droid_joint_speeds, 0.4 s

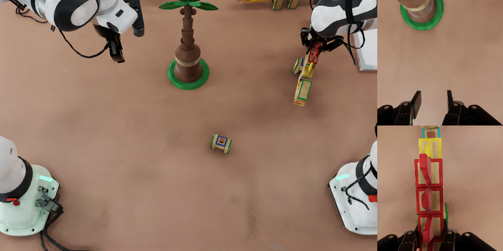R joints 13 3 0 -144 2 146 30, 446 -423 116, -2 1 -100, -31 -95 0, 32. L joints -12 -15 -31 -138 -7 124 41, 337 216 263, 0 0 -100, -98 -20 0, 42. Camera -236 -6 1048, 40 2 -92, 0 -100 -2

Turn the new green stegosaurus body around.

[0.02, 0.00, -0.02, 0.00, 0.00, 0.00, 0.00, 1.00, 0.00, 0.00, 0.00, 0.00, 0.00, 0.00, 0.00, 0.53]
